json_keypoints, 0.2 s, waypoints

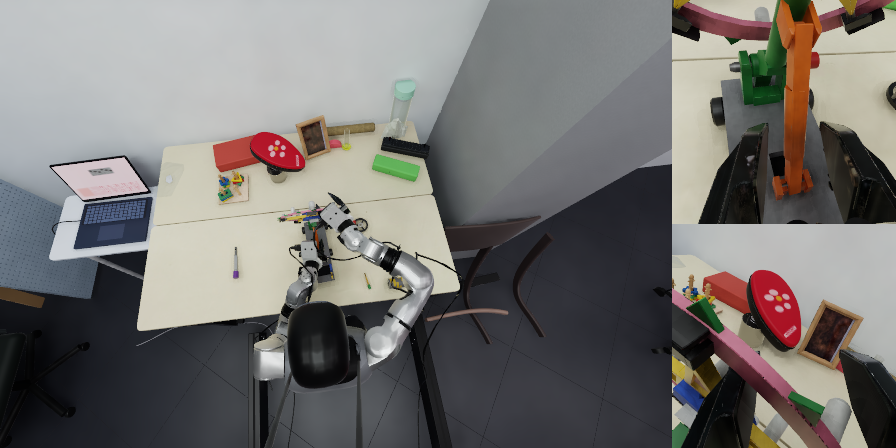R 417 -27 265, 86 50 -13, 51 -78 36, 47. L 355 15 80, 90 -17 -41, -13 -98 11, 30. Camera 45 -41 994, 38 -2 -93, -9 -100 -2
{"right": {"points": [314.3, -87.1, 280.3, 400.3, -1.3, 252.8, 434.1, -53.4, 277.0]}, "left": {"points": [247.0, 35.6, 128.6, 351.4, -8.9, 82.4, 358.0, 39.9, 76.9]}}

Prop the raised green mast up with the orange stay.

{"right": {"points": [314.7, -91.0, 276.5, 397.3, 0.1, 246.5, 438.0, -62.4, 275.9]}, "left": {"points": [247.5, 36.0, 128.9, 352.1, -8.4, 82.9, 358.5, 41.0, 77.1]}}
